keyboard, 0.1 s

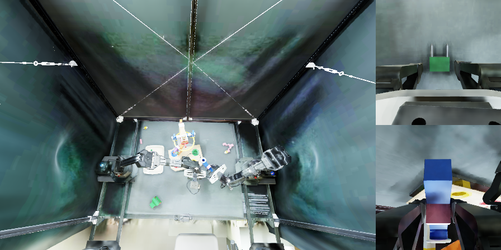R 176 1161 228, -49 71 50, -73 -2 -68, 26. L 77 1225 159, -2 97 -26, -100 0 7, 45. Camera 1240, 2 90 44, 100 -2 0

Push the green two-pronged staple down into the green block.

R> x26 L> f1
